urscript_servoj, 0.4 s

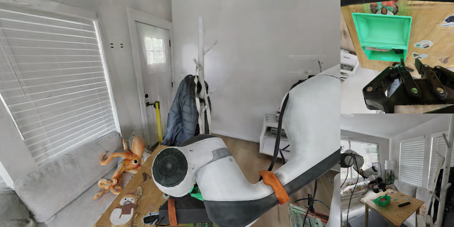R joints -4 -2 34 -122 -36 109 108, 505 133 117, 19 -53 -83, 89 45 -8, 31. Camera 321 491 578, 50 -79 -36, -86 -51 -6
servoj([-0.0694, -0.0399, 0.5896, -2.1263, -0.6348, 1.9023, 1.8846])
rq_move(165)

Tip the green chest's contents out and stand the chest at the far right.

servoj([-0.0453, 0.0632, 0.6106, -2.0265, -0.6860, 1.7930, 1.9922])
